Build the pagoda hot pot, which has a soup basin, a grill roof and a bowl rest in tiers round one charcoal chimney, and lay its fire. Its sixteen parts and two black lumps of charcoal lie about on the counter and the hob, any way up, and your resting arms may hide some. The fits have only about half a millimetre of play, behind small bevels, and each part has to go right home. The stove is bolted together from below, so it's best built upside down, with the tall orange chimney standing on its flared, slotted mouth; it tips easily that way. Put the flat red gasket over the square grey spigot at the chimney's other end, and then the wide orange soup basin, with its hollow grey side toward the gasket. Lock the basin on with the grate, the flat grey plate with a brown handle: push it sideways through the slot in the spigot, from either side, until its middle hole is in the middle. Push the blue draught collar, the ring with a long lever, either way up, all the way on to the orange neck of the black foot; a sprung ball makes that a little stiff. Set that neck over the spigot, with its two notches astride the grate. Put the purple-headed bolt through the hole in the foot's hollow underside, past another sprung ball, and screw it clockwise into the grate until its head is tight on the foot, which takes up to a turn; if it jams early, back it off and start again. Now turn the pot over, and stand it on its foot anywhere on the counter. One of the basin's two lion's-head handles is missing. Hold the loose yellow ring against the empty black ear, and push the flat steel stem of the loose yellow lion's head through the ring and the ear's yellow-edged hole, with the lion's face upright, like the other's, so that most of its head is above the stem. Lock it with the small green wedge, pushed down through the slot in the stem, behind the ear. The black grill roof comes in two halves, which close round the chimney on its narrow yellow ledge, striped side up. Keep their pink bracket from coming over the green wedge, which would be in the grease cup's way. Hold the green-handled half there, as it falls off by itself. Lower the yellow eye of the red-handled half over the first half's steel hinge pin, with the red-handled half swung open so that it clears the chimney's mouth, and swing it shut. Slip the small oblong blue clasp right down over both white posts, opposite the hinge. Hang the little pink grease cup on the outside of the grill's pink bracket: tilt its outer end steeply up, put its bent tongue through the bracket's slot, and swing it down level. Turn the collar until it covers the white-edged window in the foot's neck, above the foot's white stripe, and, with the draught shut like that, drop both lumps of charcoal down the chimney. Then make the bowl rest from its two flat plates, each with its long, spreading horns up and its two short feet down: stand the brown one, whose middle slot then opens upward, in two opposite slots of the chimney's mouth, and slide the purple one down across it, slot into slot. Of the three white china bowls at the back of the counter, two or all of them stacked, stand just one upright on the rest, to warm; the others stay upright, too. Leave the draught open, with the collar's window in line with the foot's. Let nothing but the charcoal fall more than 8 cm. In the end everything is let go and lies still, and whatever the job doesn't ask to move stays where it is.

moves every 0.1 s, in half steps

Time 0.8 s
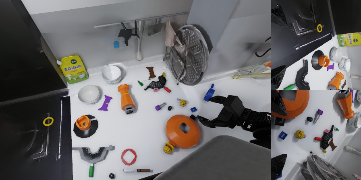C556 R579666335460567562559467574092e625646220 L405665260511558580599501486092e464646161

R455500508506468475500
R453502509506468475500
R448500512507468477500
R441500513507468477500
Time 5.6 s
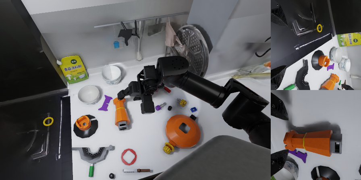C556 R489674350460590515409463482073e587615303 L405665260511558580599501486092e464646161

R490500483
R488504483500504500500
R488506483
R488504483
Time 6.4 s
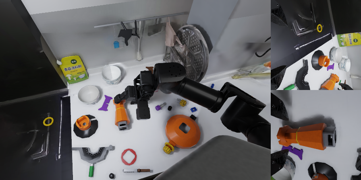C556 R486675346460590516409463484073e587618301 L405665260511558580599501486092e464646161

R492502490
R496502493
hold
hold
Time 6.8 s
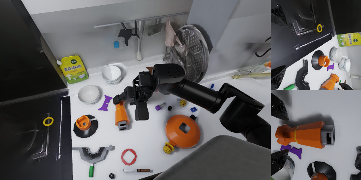C556 R485675345461591516408463485073e586619301 L405665260511558580599501486092e464646161

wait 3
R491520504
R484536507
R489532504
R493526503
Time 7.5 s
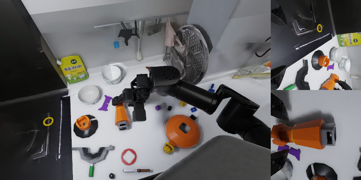C556 R482680346460590516408462485073e583620301 L405665260511558580599501486092e464646161

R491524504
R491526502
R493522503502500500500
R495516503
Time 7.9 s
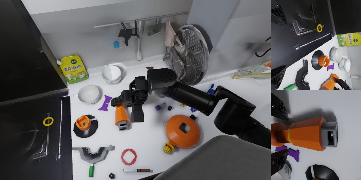C556 R481684346460590517409462485073e581621300 L405665260511558580599501486092e464646161

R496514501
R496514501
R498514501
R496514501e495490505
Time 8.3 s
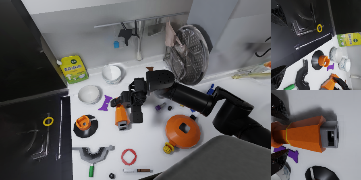C556 R480687346460590517409462485073e580621300 L405665260511558580599501486092e464646161

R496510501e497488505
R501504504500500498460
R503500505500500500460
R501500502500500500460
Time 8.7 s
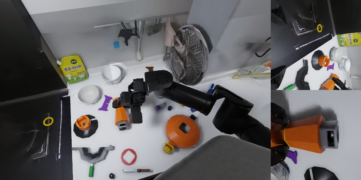C556 R479688347460590516409462486046e580620301 L405665260511558580599501486092e464646161

R500500500500500500460
R500500500500500500460
R502500500500500500460
R502500500500500500460
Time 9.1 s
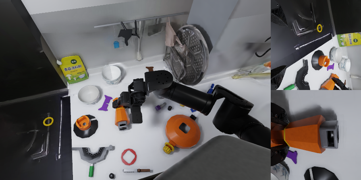C556 R479688347460590516409462485046e580619301 L405665260511558580599501486092e464646161

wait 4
R500474500
R500450500
R493430504
R492428506
